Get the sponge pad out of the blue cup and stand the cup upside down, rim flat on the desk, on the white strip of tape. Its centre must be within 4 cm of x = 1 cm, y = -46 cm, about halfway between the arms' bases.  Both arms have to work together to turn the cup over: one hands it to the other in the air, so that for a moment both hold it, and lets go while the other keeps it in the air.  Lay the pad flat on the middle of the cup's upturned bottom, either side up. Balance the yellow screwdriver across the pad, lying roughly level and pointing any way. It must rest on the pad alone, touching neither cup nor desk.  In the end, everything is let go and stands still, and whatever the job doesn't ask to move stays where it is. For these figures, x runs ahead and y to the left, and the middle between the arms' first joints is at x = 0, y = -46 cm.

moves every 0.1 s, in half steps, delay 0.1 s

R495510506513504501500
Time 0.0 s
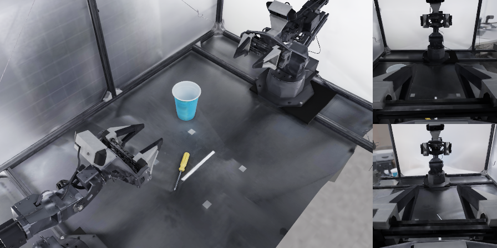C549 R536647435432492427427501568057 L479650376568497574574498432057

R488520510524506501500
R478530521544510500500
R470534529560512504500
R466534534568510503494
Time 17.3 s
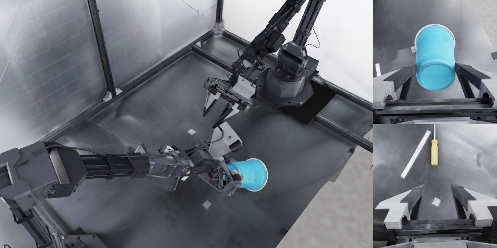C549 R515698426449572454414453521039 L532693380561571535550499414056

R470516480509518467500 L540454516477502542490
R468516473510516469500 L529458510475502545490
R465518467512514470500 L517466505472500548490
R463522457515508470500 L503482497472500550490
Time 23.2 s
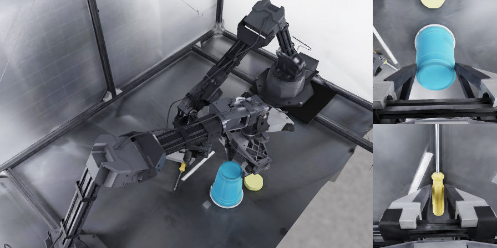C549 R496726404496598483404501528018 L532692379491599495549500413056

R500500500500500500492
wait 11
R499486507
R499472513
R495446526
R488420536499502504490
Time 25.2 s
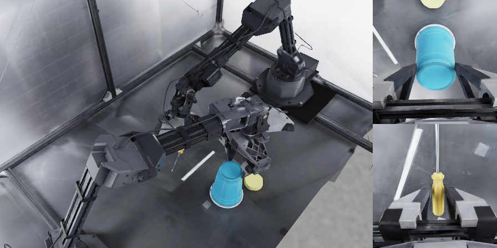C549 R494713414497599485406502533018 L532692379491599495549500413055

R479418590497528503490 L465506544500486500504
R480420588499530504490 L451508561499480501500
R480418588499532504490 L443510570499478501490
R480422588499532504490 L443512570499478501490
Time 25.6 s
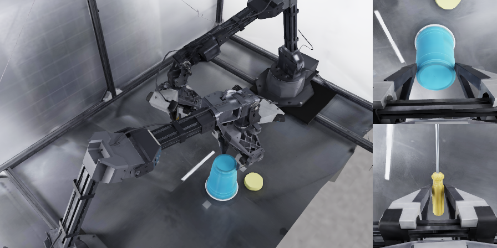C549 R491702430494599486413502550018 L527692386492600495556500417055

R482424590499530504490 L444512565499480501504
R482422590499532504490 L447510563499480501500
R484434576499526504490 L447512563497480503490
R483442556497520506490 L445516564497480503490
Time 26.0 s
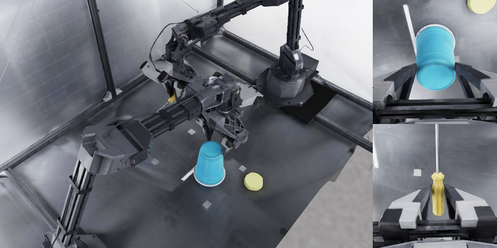C549 R488691446492599487424502565018 L518692398493600494566500425055

R487456526497512506490 L455516557497484503504
R490466507497506506490 L466520545497486503500
R491474497499502507490 L481520523497492503490
R491474497499500507490 L492516509
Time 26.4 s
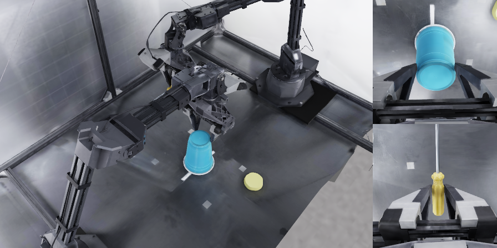C549 R487688451492599488429503570018 L511692407494600493573500431055

R490474496497500509490 L499516501497500503504
R491476497497500509490 L499516501
R493482496497500506490 L499516501497500503490
R494490497 L499518501
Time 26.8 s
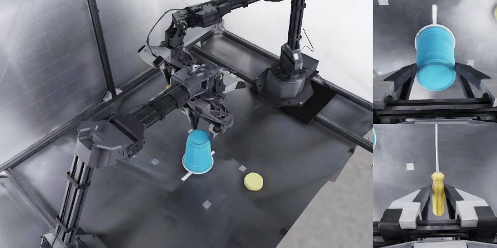C549 R487686451490599488429501571018 L510692408494600493573500432055

R497494497 L499512501499500501504
L499506501
L500504500500500500490
hold
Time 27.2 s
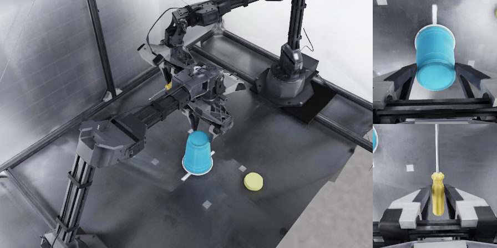C549 R486685451489599487429501571018 L510694408493599492573500432055

L500502500500500500504
hold
L500508500500500500490
L499514499
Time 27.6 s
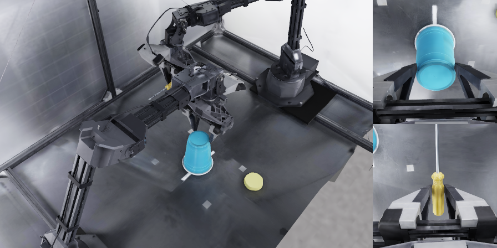C549 R486685451489598487429501571018 L511694408493599493573500432055

L499516499499500501504
L497518497
L497520497499500501490
L497518497
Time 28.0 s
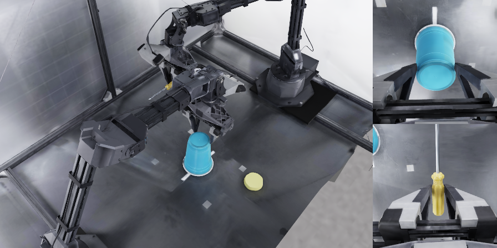C549 R486685451489598487429501571018 L511696408493600493573500432055

L497518497499500501504
L497520497
L497518497499500501490
L497518497
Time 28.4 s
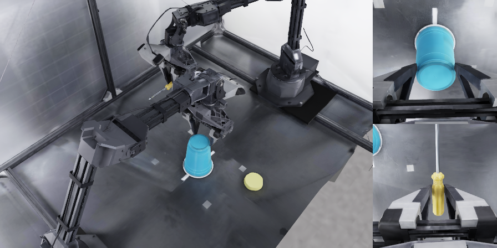C549 R486685451489598487429501571018 L511699408493599493573500432055

L496520496499500501504
L500500500500500500500
L500500500
L500504497
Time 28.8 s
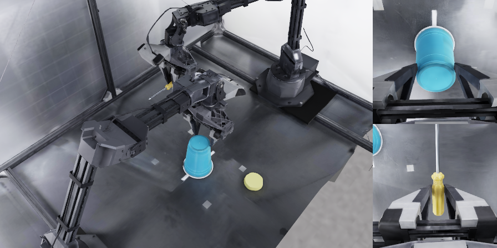C549 R486685451488598487429501571018 L511699409494600493573500432054

hold
hold
L499502499499500501514
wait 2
L500496500
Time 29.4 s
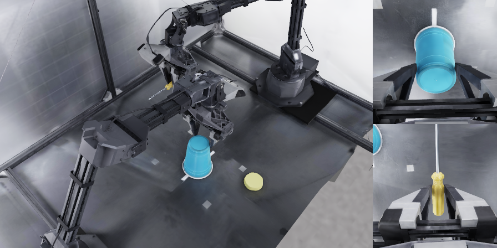C549 R486685451488598487429501571018 L511700408493599492573500432056

L501496501
L500496500
L501502501
L503506503
L503508506
L503510506
L506506508
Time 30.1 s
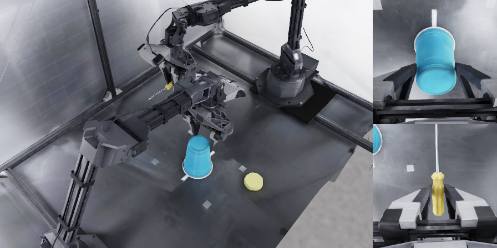C549 R486685451488598487429501571018 L511701409493599492573500432056

L509504511
L510502512
L510500512
L510494512
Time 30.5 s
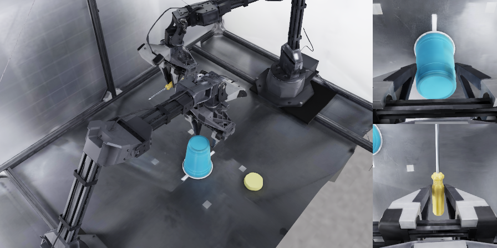C549 R486685451488598487429501571018 L513702410493599492573500432056

L510490512
L506472508
L503456506
L529446478505504494500
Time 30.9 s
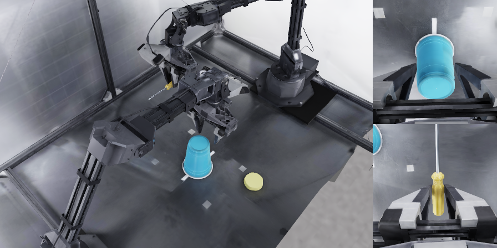C549 R486685451488598487429501571018 L514699412493599492573500432056

L555446453511510488500
L588466424518518481500
L606488402520524475500
L597532408520524472500
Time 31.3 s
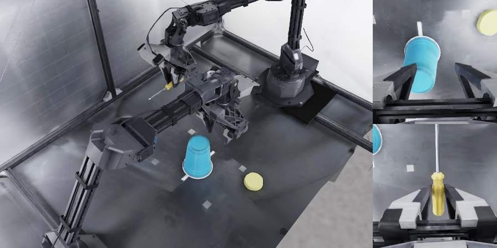C549 R486685451488598487429501571018 L524694404499600499569500427056

L581558422522524471500
L563576441523522470500
L554582452523522470500
L543568460519520477500
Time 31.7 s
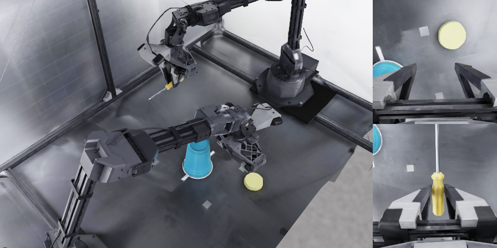C549 R486685451488598487429501571018 L538706391516598510558499418056

L536552465515518481500
L521524478508512488500
L507508490505506494500
L500498494
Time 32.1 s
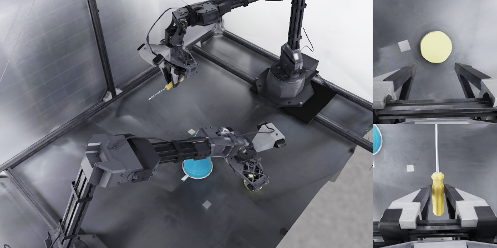C549 R486685451488598487429501571018 L544715386527595516550500414056

L498496496
L498494496
L500494494
L501494496
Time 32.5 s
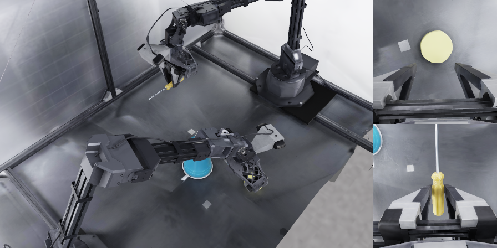C549 R486685451488598487429501571018 L543716386527595516550500413056

L501494496
L501494499
hold
hold
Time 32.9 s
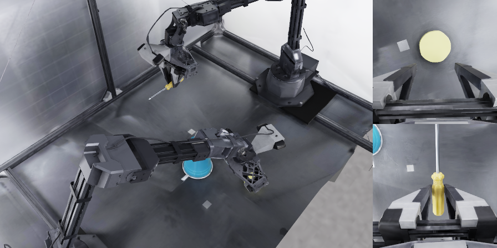C549 R486685451488598487429501571018 L544715386528595516550500413056

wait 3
L501516501
L501532501
L501552501
L497572500
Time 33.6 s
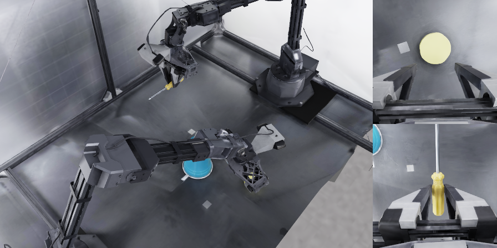C549 R486685451488598487429501571018 L544716386529594517549501413056

L496566499
L496552499
L500538500
L504528504
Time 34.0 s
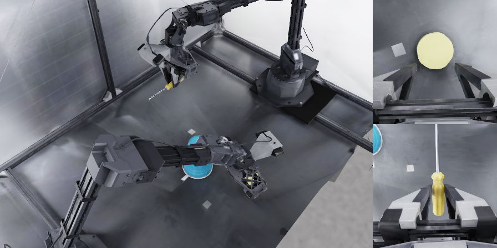C549 R486685451488598487429501571018 L545723386529594517549501413056

L513522509
L522514515
L520512513
L517512514
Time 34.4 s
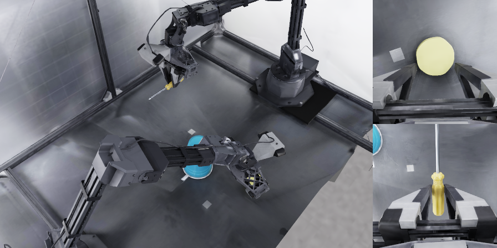C549 R486685451488598487429501571018 L547724387529594517549501413056

L513512509
L507512507
L503512506
L502512504
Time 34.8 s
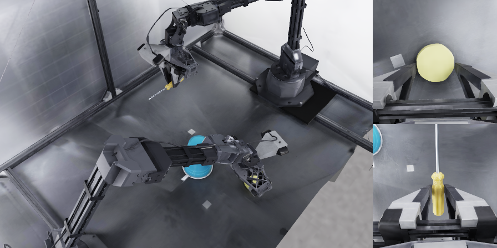C549 R486685451488598487429501571018 L548724388528594517549501413056

L502512504
L502512504
L500508503
L501504501
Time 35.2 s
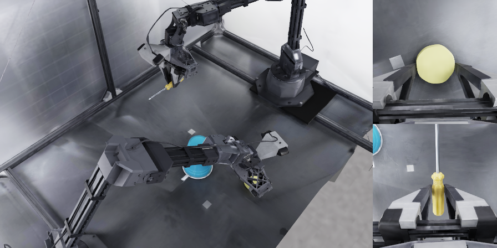C549 R486685451488598487429501571018 L549725388528595517549501413056

hold
hold
hold
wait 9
L500502500500498500483
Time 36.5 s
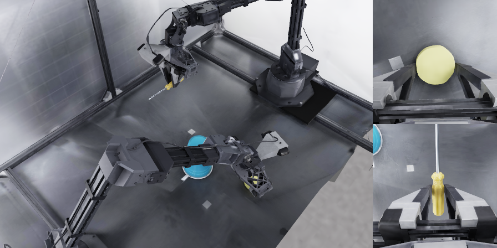C549 R486685451488598487429501571018 L549726388528595516549501413056

L499502501499498499483
L500502500500500500490
L500502500500500500493
L499502501500500500493
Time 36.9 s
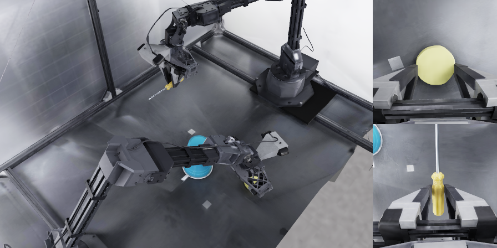C549 R486685451488598487429501571018 L549726388528595516549500413047

L499500499500500500493
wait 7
L497474500
L499448499
L485402508
L471364519
L447350530
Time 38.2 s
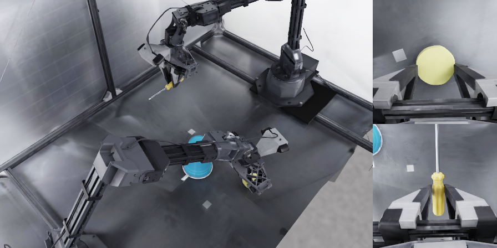C549 R486685451488598487429501571018 L546719388526595515549500413047

L429356538
L412378538500494497490
L404398536500490500490
L394432537500478500490
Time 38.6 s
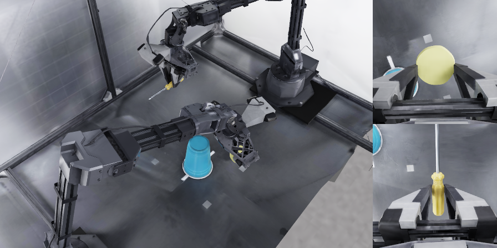C549 R486685451488598487429501571018 L534696394527595517551500414047

L387462536500470500504
L387488536500462500500
L391502537500460500490
L430514525501474499490
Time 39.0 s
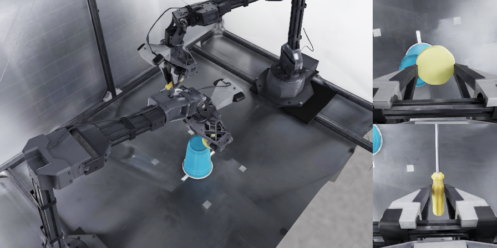C549 R486685451488598487429501571018 L514689401523595521566501425047

L464524512501486499504
L490526502
L499524499500498500490
L500520497
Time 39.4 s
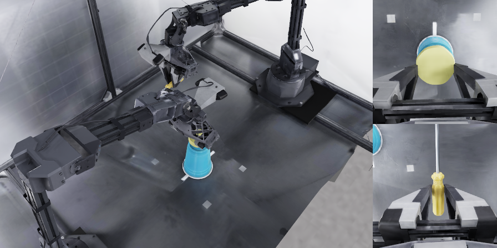C549 R486685451488598487429501571018 L507693404522594524573501432046

L501518499497500500504
L501514499
L500514500499500501490
L500512500
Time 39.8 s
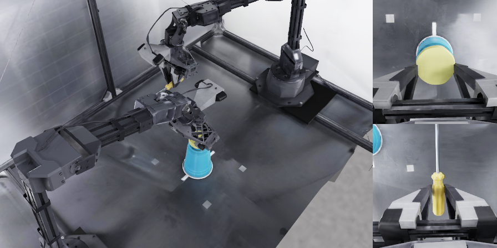C549 R486685451488598487429501571018 L507694404523594524573500432046

L500512497499500501504
L501512499
L500510500499500501490
L500510500
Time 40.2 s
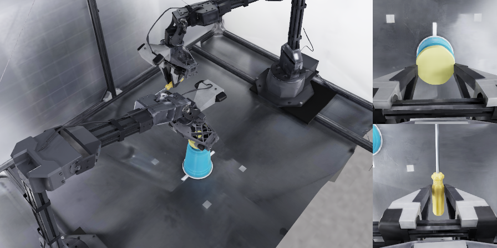C549 R486685451488598487429501571018 L507694404523594525573500432046

L500506500499500501504
L500504500
L500502497499500501490
hold
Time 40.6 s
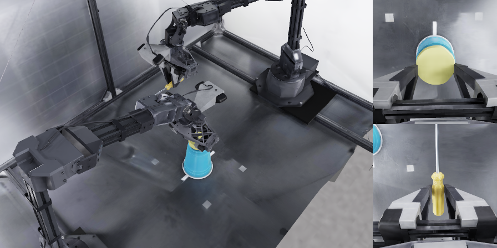C549 R486685451488598487429501571018 L507695404522595524573501432046

L500500500500500500504
hold
L501500501500500500490
L500498500500500500514
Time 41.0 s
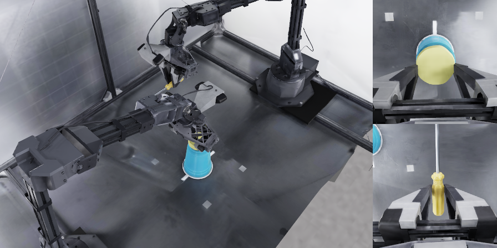C549 R486685451488598487429501571018 L507696404522595524573501432046

L503498500499500499511
L501498501500500500508
hold
hold
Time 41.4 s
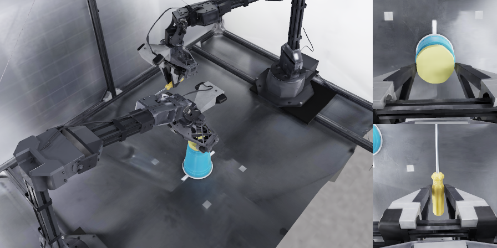C549 R486685451488598487429501571018 L507696404521595523573500432056

hold
L501496501
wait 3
L496494493
L488490489
R508500480 L463476463507500493500
R519502460 L444464440511500488500
R533504424503498500490 L424450418523500478500
R545506400 L412448404530500471500
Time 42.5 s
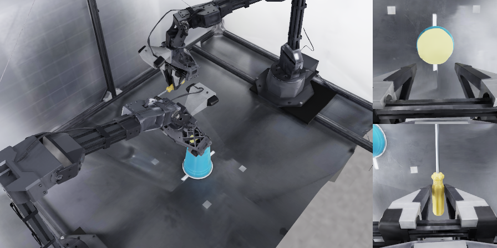C549 R488685447488598487430501571018 L500691397526592529573500432056

R552506387 L405446397536500465500
R552508387 L405450394536500465500
R547512388 L421466412529500472500
R545516388 L438482431521500481500
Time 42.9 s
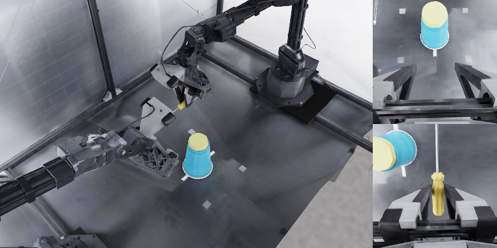C549 R497684427488599487429501570018 L484678380545576548573500432056

R545516388 L466500460510502493500
R545516388 L487514479
R530526421 L497518494
R517538453500500500490 L500520497
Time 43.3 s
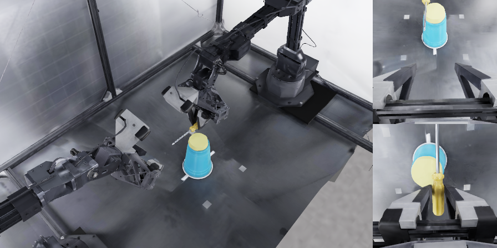C549 R506686407489598487429501570018 L478674374550568554573500432056

R499538483 L500522497
R494540500 L500520497
R496540507506502497490 L500516497
R497536509506502497490 L501510499
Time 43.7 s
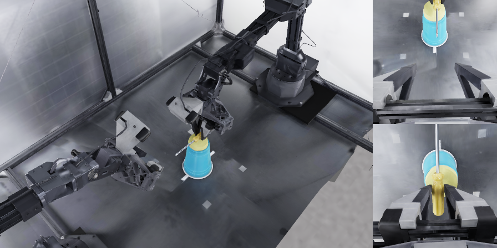C549 R507689402487598485428501570018 L478676374549569553573500432056

R499528507 L501506499
R500524508
R499522510
R500522508
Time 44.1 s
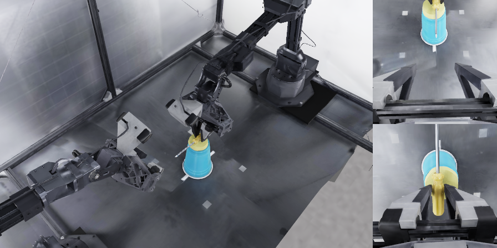C549 R507690402487598485428501570018 L478677373549570552573500431056

R499520510
R500520508
R499514507
R499510504
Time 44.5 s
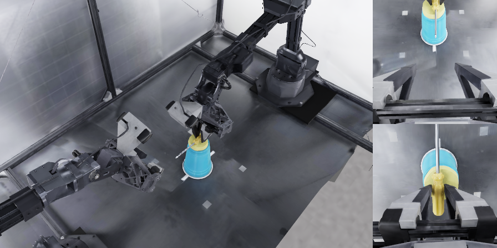C549 R507692402488598487429501570018 L478677373549570552573500431056

R497504503
R499504501
R499502501
hold
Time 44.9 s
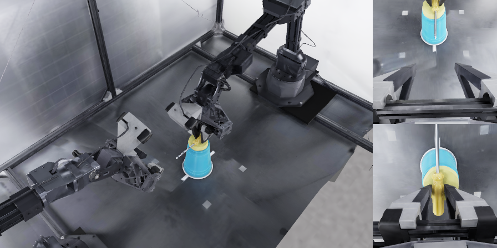C549 R507693403489599487429501570018 L478677373549570552573500431056

hold
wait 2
R499498501500500500517
R500498500500500500517
R500498500500500500512
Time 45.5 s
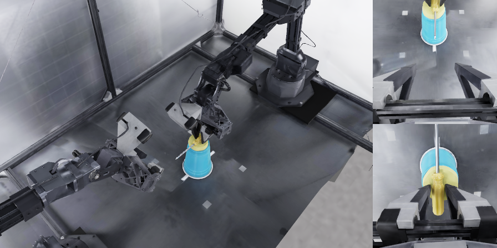C549 R507693403489599487429501570027 L478677373549570552573500431056

hold
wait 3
R499486501
R499472499
R504442507496500504500
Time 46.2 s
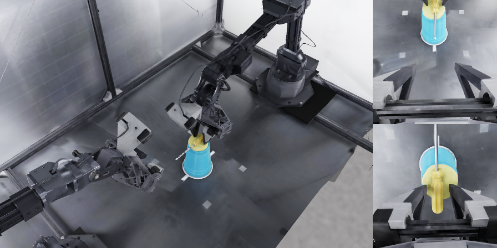C549 R508693403489599488429501570033 L478677373549570552573500431056

R512418511490500510500
R541412541477498522500
R569426570467498529500
R583438586462496535500
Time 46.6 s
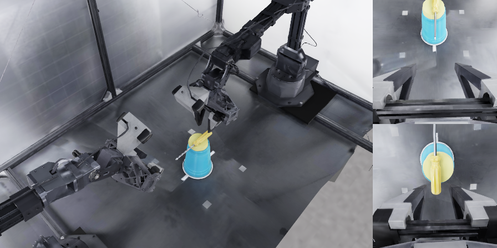C549 R512683408483597482429501570033 L478677373549570552573500431056

R588448591462496538500
R573464577468498531500
R557476559477498525500
R532492530489498512500
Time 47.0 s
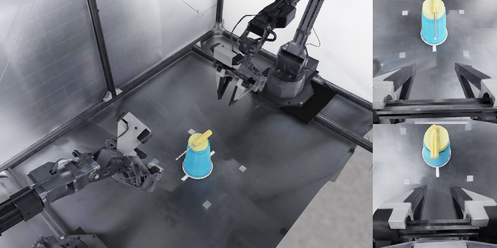C549 R526673423464585462428501570033 L478677373549570552573500431056

R514502511496498504500
R506506500
R503506497
R501506496
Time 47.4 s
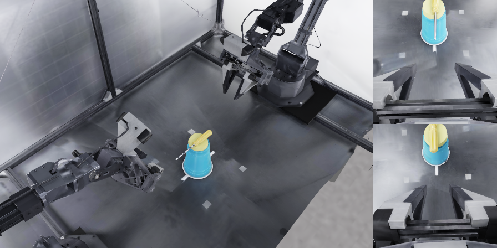C549 R528672426461582459428501570033 L478677373549570552573500431056

R501506496
R501506496
R503506497
R501506499
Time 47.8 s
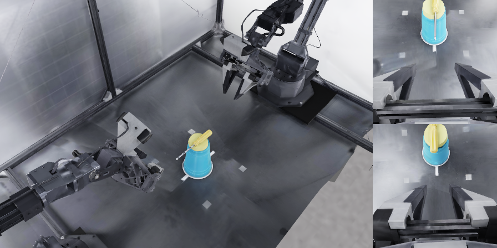C549 R528672426460582458428501569033 L478677373549570552573500431056

R501504499
R500504497
hold
hold
hold
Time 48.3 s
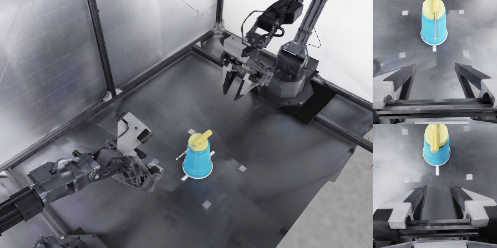C549 R528672426461582458428501569033 L478677373549570552573500431056

hold
hold
hold
hold
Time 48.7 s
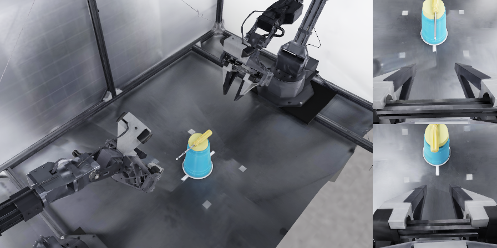C549 R528673426461582458428501569033 L478677373549570552573500431056

hold
hold
hold
hold
